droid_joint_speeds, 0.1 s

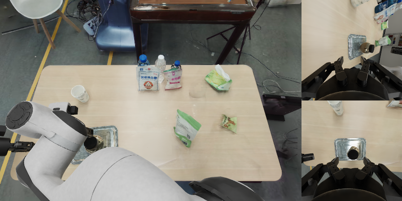R joints 39 20 20 -106 -11 125 13, 358 277 218, 5 0 -100, 10 -99 0, 85. L joints 120 39 -66 -130 2 113 -6, 315 500 124, 9 -72 -69, 9 -68 72, 60. Camera 235 -34 895, 40 2 -92, 3 -100 -1

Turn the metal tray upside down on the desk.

[-0.02, 0.00, 0.02, -0.01, 0.04, 0.00, -0.03, 0.00, 0.00, 0.00, 0.00, 0.00, 0.00, 0.00, 0.00, 0.29]
